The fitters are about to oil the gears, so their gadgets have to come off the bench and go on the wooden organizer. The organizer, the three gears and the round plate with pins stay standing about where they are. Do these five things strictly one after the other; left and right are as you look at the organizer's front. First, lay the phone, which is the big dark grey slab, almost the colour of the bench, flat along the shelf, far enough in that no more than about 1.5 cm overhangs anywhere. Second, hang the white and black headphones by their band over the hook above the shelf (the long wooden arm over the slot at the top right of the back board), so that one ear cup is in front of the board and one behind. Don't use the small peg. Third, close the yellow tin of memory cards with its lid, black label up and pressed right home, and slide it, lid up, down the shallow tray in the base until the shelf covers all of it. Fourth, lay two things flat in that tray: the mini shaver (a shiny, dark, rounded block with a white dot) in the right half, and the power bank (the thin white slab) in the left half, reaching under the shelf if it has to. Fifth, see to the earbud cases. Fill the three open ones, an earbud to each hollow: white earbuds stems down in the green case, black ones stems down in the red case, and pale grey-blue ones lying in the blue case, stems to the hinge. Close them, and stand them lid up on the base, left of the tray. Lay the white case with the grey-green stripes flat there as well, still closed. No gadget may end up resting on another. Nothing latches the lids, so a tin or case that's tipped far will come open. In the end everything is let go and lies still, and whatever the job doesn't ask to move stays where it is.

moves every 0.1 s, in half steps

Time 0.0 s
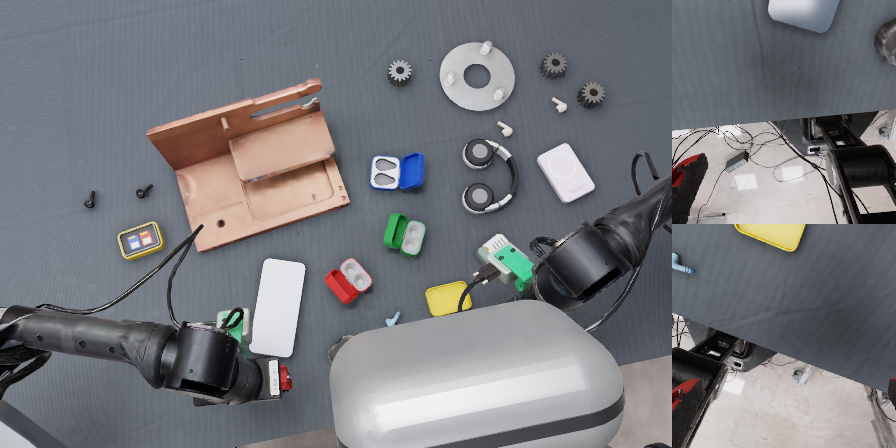C576 R567719268499599485584509554098 L472716246509599489599492509099

L504506513502502500500
L514522545504508499500
L524546586509514498500
L532568612510516500500
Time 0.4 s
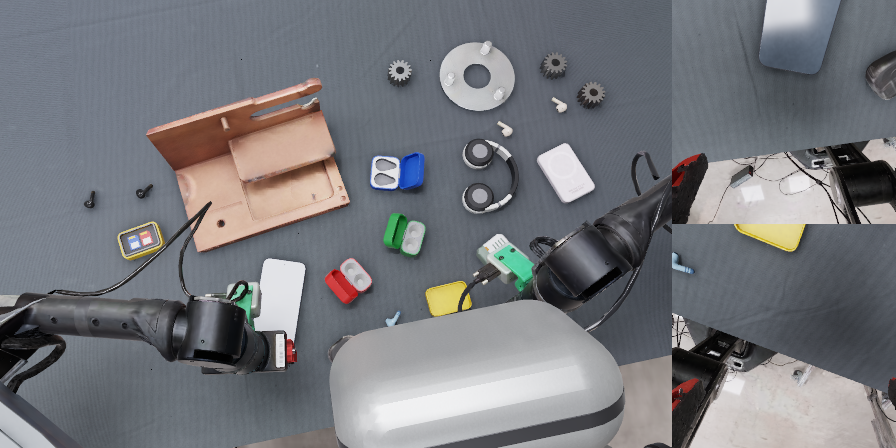C576 R567719268499599485584509554098 L474722259509599494600492502099

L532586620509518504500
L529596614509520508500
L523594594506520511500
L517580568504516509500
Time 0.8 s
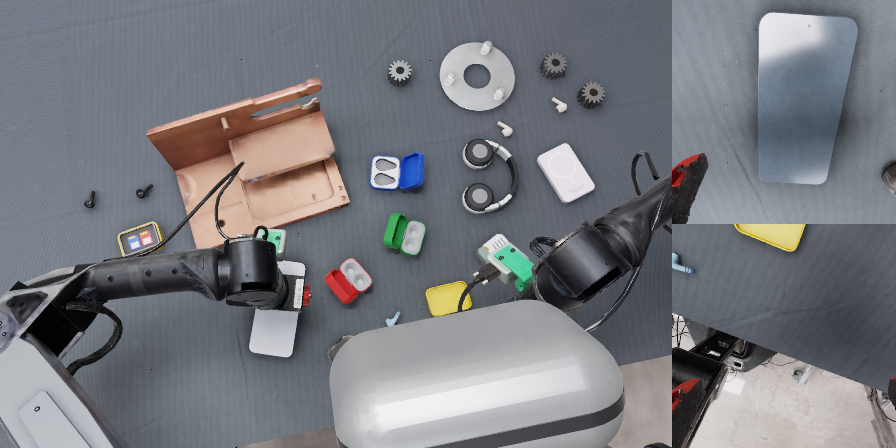C576 R567719268499599485584509554098 L477739281501600500599499488099

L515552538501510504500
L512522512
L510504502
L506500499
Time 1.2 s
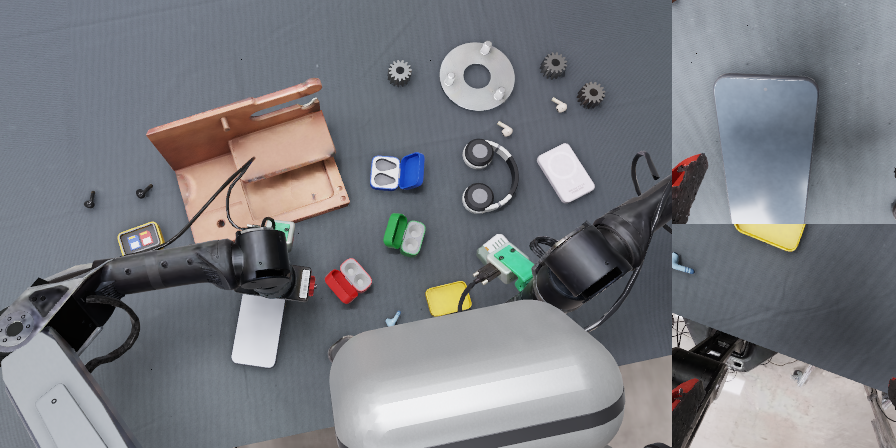C576 R567719268499599485584509554098 L478744284500600500599500486099

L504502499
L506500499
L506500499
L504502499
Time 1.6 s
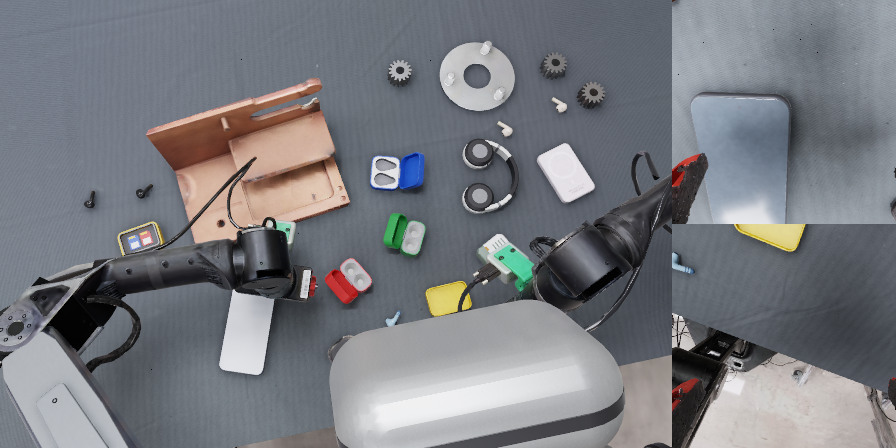C576 R567719268499599485584509554098 L478744284500600500599500485099

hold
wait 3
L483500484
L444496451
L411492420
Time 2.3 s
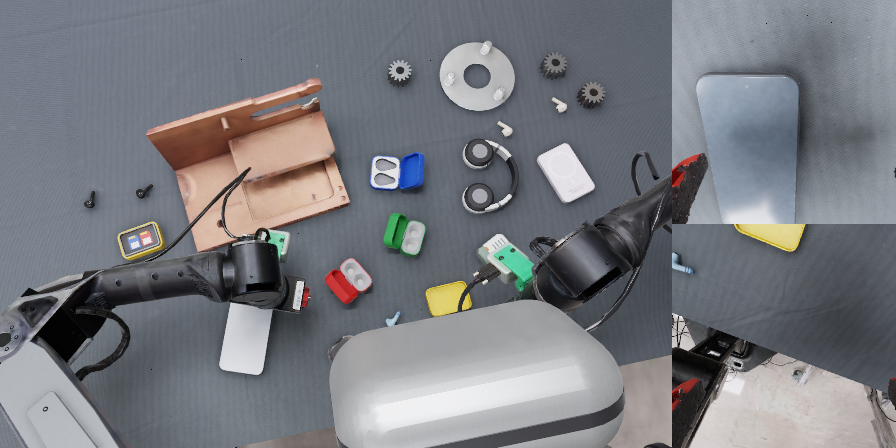C576 R567719268499599485584509554098 L473743278500600500599500483099

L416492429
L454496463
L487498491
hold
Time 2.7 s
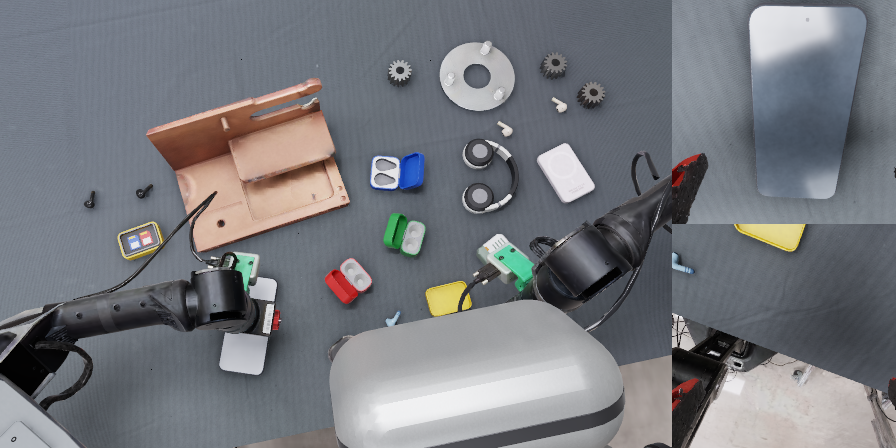C576 R567719268499599485584509554098 L465743272499600500599501485099

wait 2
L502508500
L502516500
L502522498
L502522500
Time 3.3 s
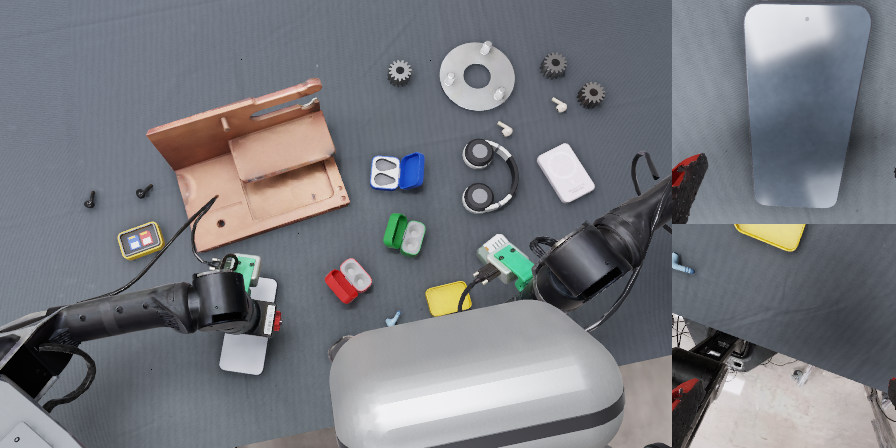C576 R567719268499599485584509554098 L465745272500600500599500485099

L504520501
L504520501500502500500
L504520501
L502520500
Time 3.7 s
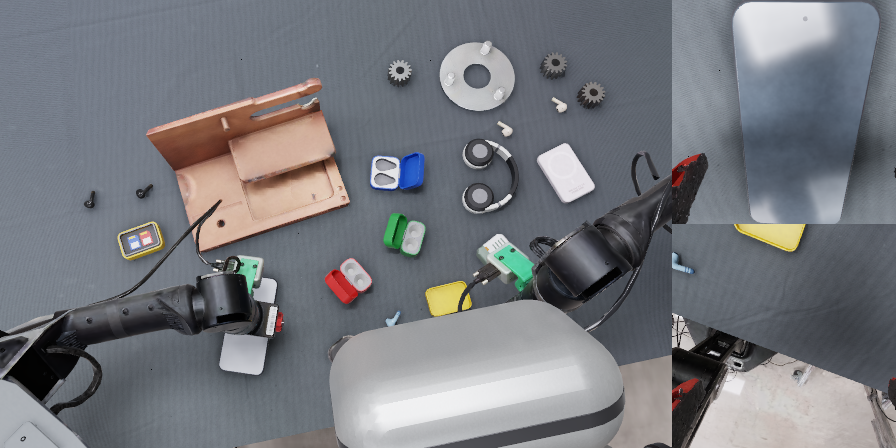C576 R567719268499599485584509554098 L466750272499600500599501484099

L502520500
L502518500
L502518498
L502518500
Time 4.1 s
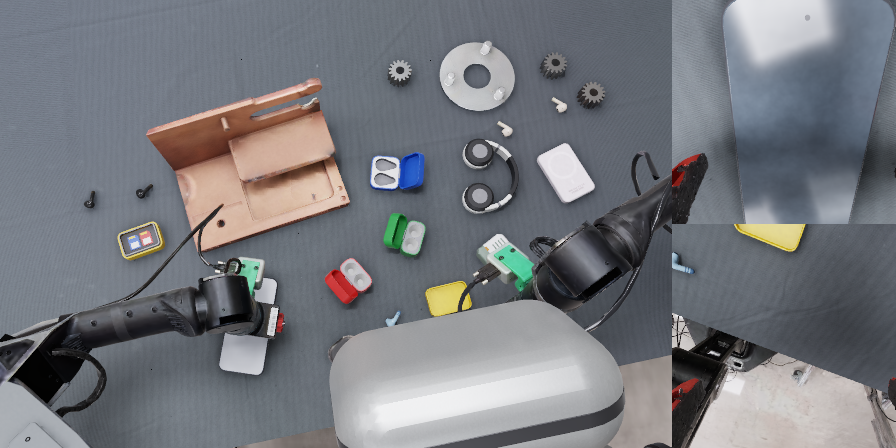C576 R567719268499599485584509554098 L466753272499600500599501484099

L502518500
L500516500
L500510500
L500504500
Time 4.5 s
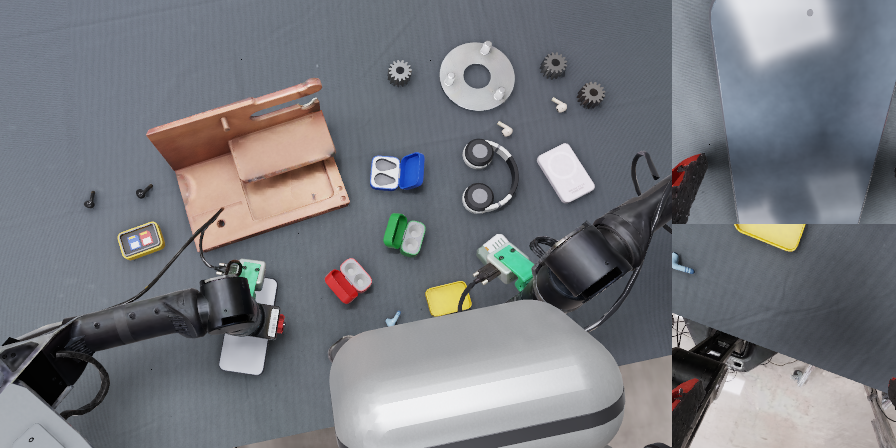C576 R567719268499599485584509554098 L466756272500600500599500484099

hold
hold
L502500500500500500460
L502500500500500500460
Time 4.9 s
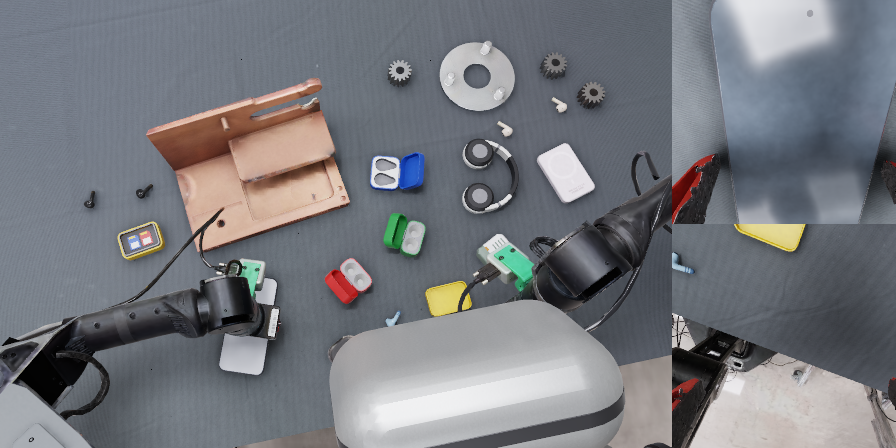C576 R567719268499599485584509554098 L466756272500600500599500484085

L500500500500500500460
L500500500500500500460
L500500500500500500460
L500500500500500500460
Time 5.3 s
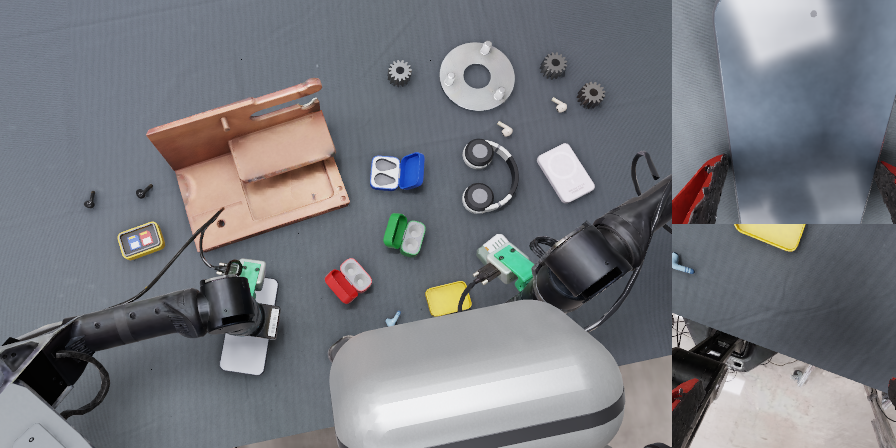C576 R567719268499599485584509554098 L466756272499600500599501484076

L500480502
L497460504
L503434527
L507420550
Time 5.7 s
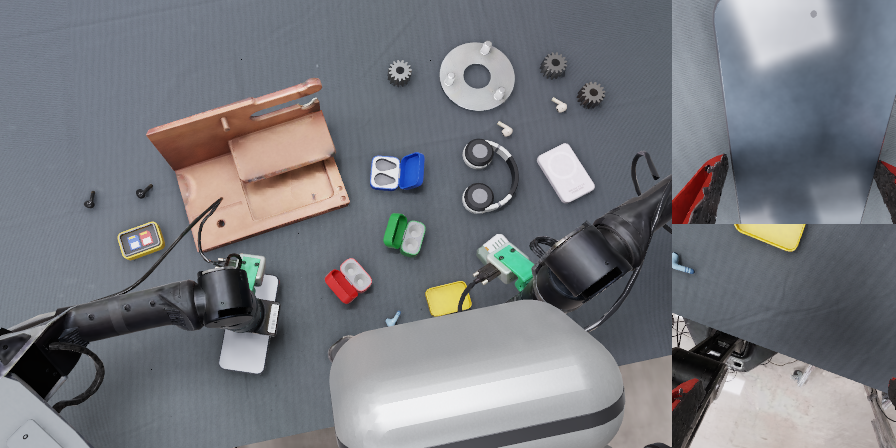C576 R567719268499599485584509554098 L466750272500600498599499484076

L512410567
L519408569
L512442545
L504476519
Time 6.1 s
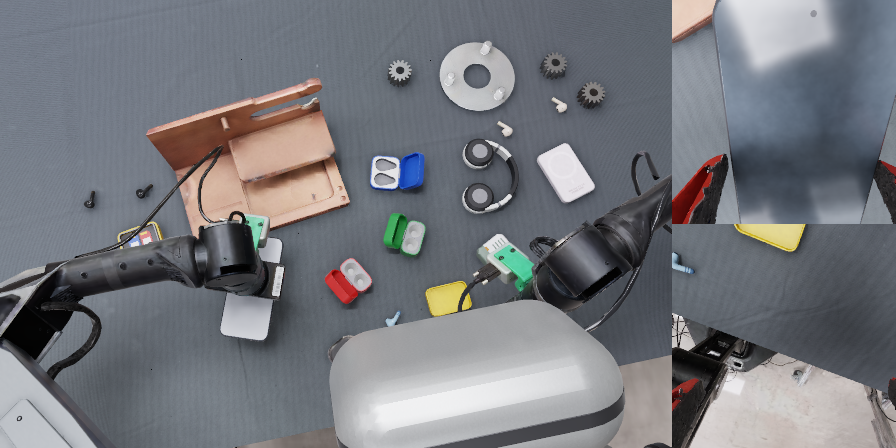C576 R567719268499599485584509554098 L469734284500600500599500484076

hold
hold
L496498499
L496498499
L498498500
L498498502
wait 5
L500498502
L502500511502504500490
L504502523502512500490
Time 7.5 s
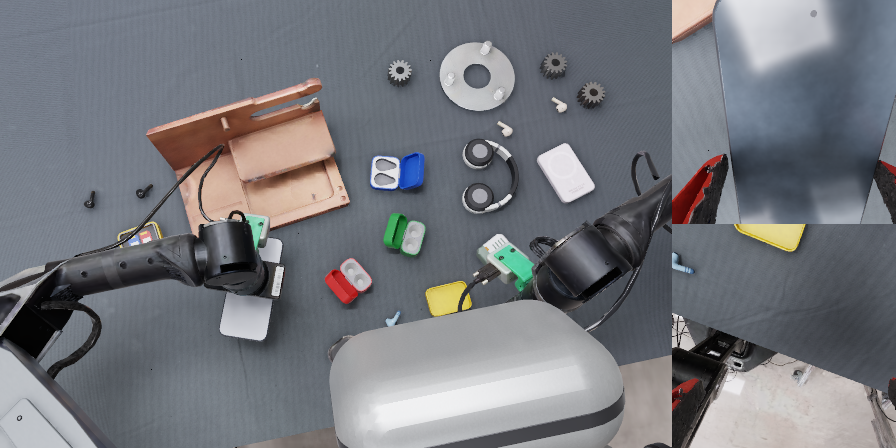C576 R567719268499599485584509554098 L469734284500600500599500483076

L508502534502518500490
L514500545504522501490
L518500552504528501490
L521500559504532501490
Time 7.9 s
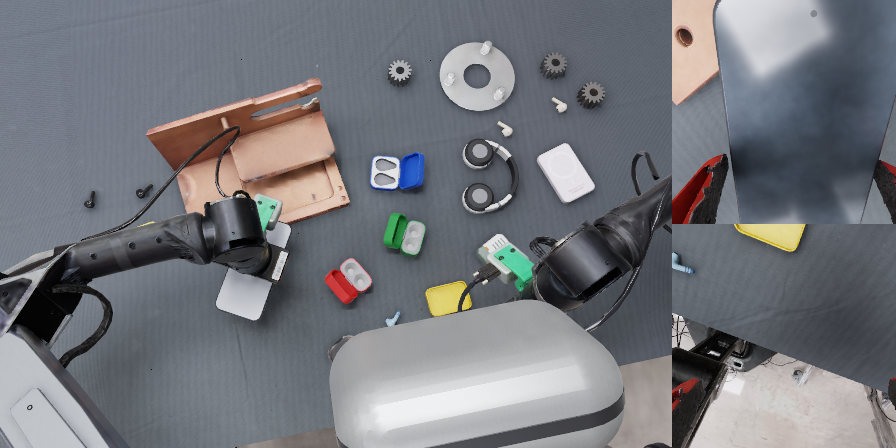C576 R567719268499599485584509554098 L470735292498600501594502467076

L522500565504534501490
L524498568504536501490
L525496570504538501490
L527494570504538501490
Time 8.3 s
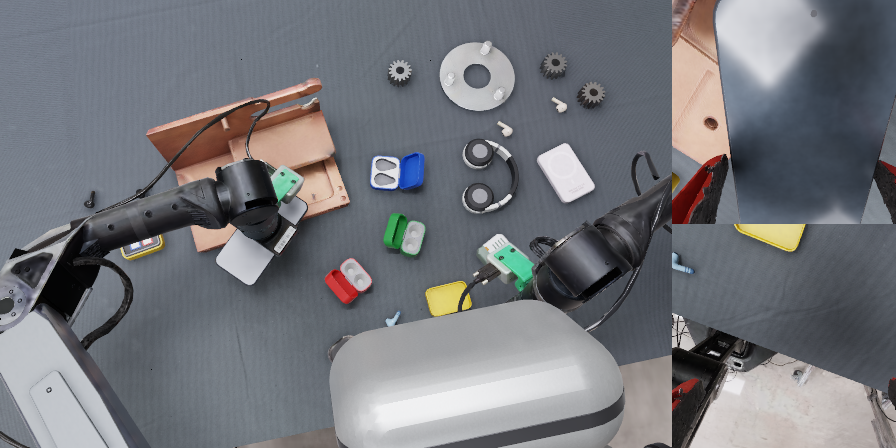C576 R567719268499599485584509554098 L473735305497600504582504443076

L529494571506538501490
L530492569506540501490
L528492568506538503490
L526490566506536503490
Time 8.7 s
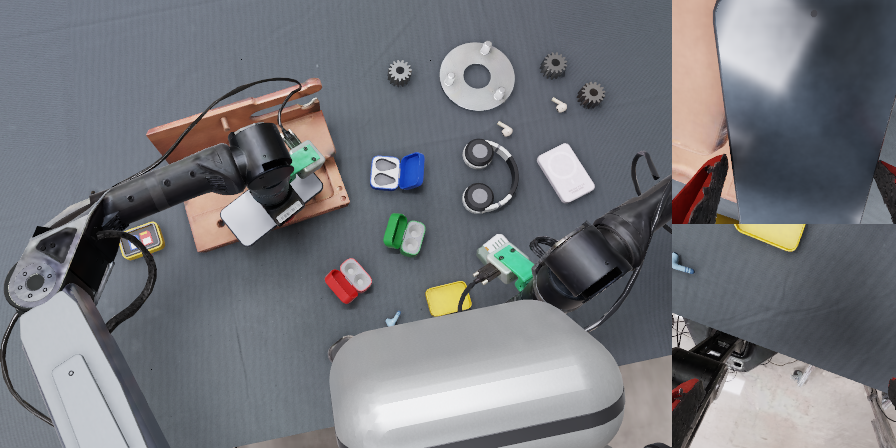C576 R567719268499599485584509554098 L477733320497600507559508420076

L527488560504534503490
L524488554504532503490
L524488547504528503490
L521490539504524503490
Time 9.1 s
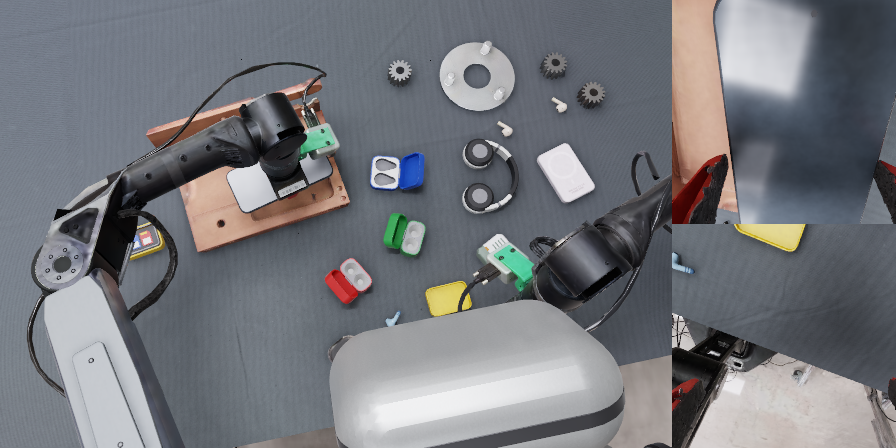C576 R567719268499599485584509554098 L480732330495599509539510409076

L518490532504520501490
L516492525504516501490
L509494518502508500490
L508496510
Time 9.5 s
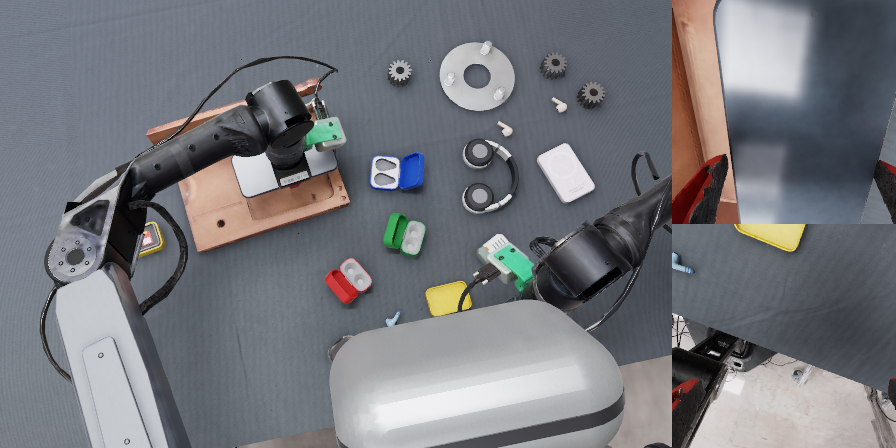C576 R567719268499599485584509554098 L482731334495599511531511406076

L505498505
L506498503
L506498503
L504498503
L504498503
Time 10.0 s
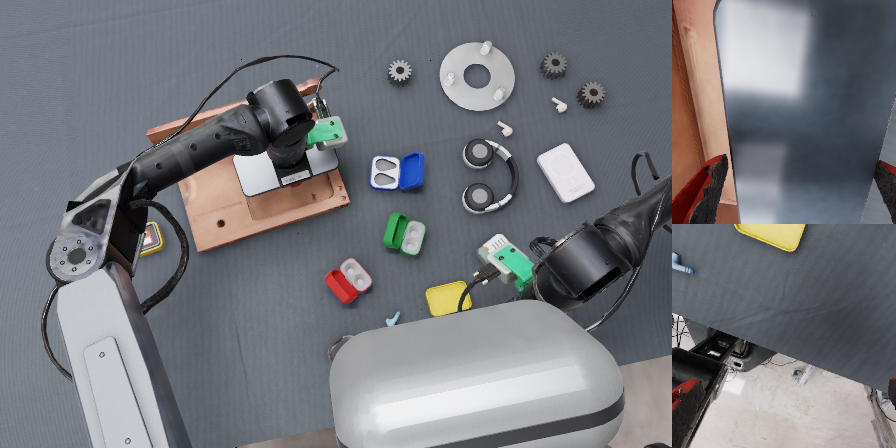C576 R567719268499599485584509554098 L482731334496599511531512406076

hold
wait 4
L499508506
L498516510
L496520509
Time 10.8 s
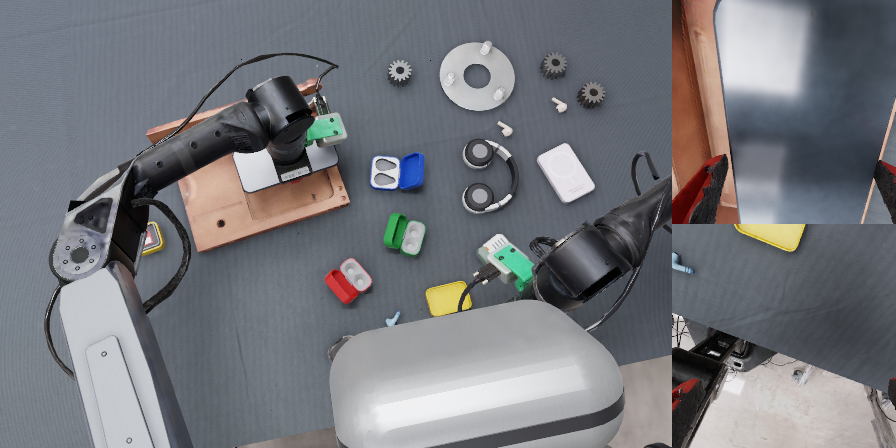C576 R567719268499599485584509554098 L482731336496599511531512406076

L497522507
L496520509
L496520511
L499522506
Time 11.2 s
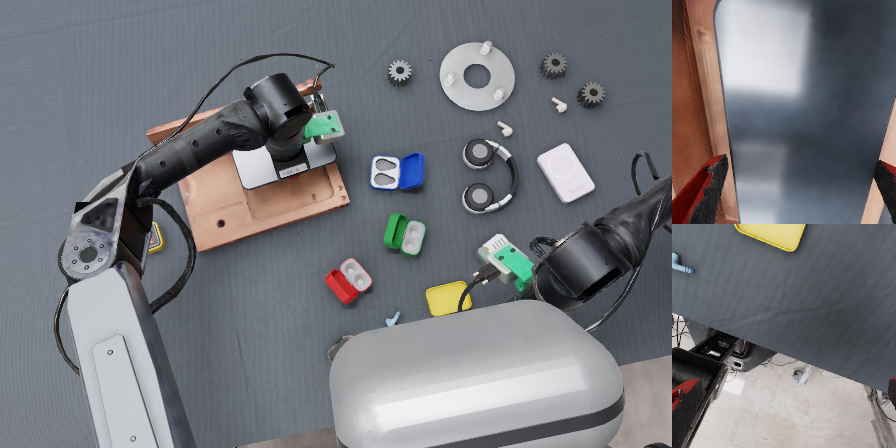C576 R567719268499599485584509554098 L481734338496599511531512406076

L500522502
L500518500
L500514500
L500510498
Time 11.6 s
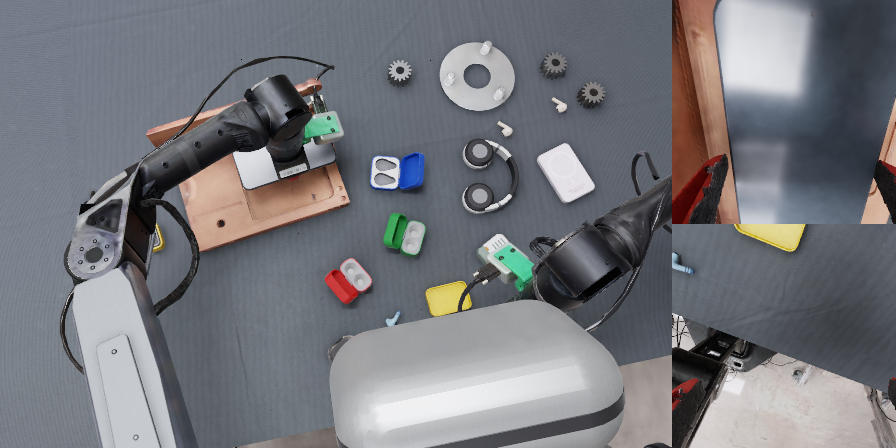C576 R567719268499599485584509554098 L481736338496599511531512406076

L500508498
L500506498
L500506498
L500506498500500500514
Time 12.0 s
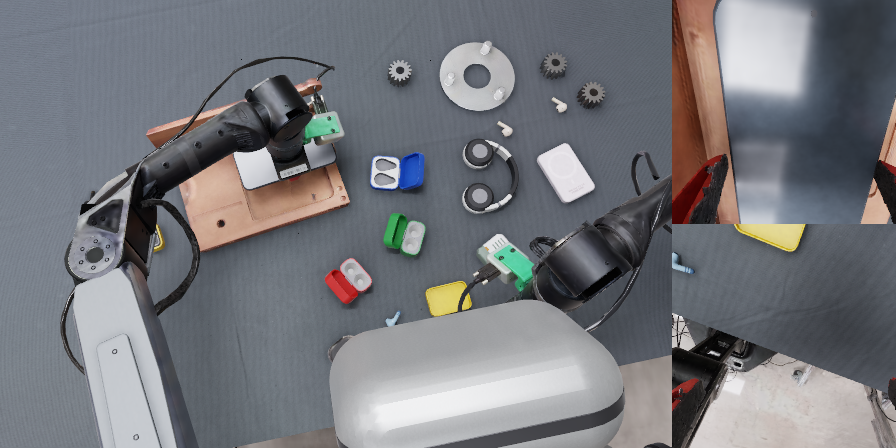C576 R567719268499599485584509554098 L481737338496599511531512406076

L498506498500500500509
L498506498500500500507
L498504498
L498504498
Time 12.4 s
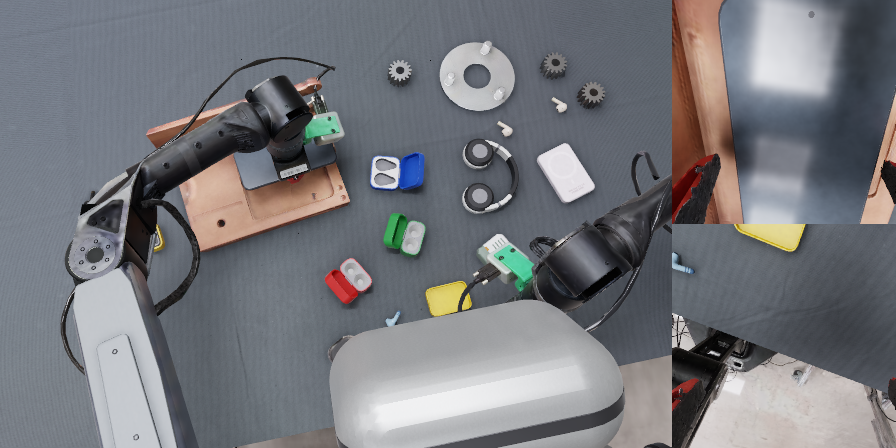C576 R567719268499599485584509554098 L481737339496599512531512406085

hold
L499494496509500504500
L497488493519500508500
L496490489523500508495
L492496490522500510495
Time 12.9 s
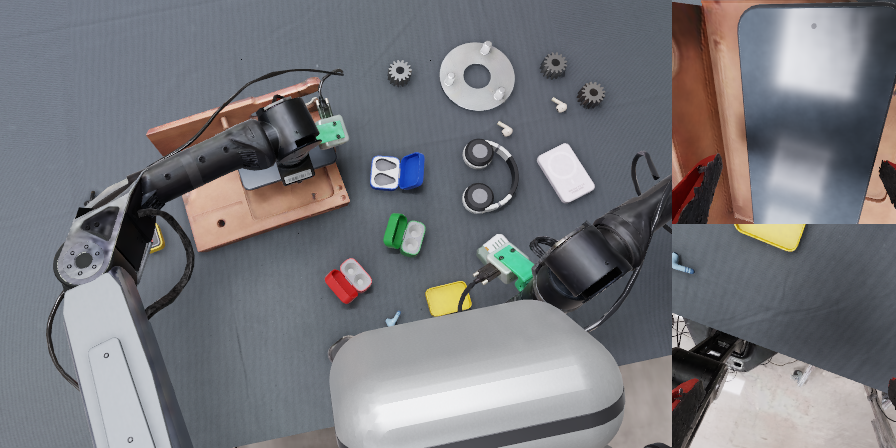C576 R567719268499599485584509554098 L482734339491596526530528409081

L493504493511500506488
L498508498502500500490
L495506503500500500487
L495506505500500500491
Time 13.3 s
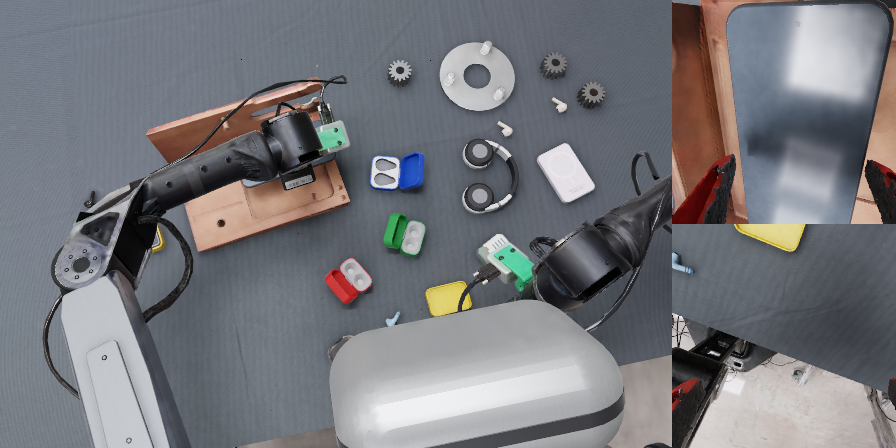C576 R567719268499599485584509554098 L482735339490595530529531409065

L495506507500500500489
L494504509498498500493
L494500511
L496496511500500500500
